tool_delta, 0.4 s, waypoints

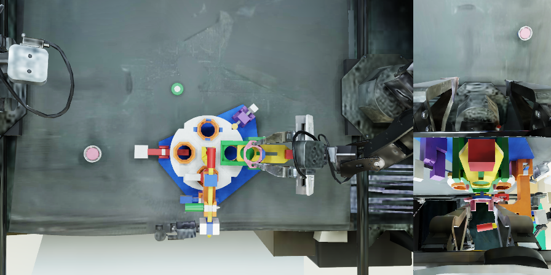R 146 716 -13, -87 50 0, -1 -1 -100, 37. L -292 602 112, 11 99 -1, 0 -1 -100, 59. Camera 852, 6 100 3, 100 -6 0

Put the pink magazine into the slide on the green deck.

R508499502501500501463 L502498508501496499501
